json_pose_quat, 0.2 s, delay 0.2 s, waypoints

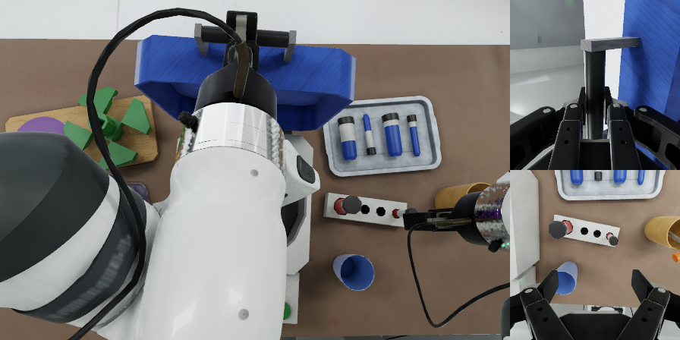R 449 -318 271, 0 0 -100, 7 -100 0, 88. L 661 13 495, 87 -6 -49, -48 3 -87, 20. Camera 444 9 851, 16 -2 -99, 0 -100 2
{"right": {"position": [0.449, -0.318, 0.271], "rotation": [0.002, -0.999, -0.033, 0.000], "gripper": 0.088}, "left": {"position": [0.661, 0.013, 0.495], "rotation": [0.347, -0.589, 0.629, -0.369], "gripper": 0.020}}

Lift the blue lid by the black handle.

{"right": {"position": [0.449, -0.318, 0.270], "rotation": [0.001, -0.999, -0.036, 0.003]}, "left": {"position": [0.725, 0.011, 0.485], "rotation": [0.359, -0.582, 0.621, -0.384], "gripper": 0.000}}
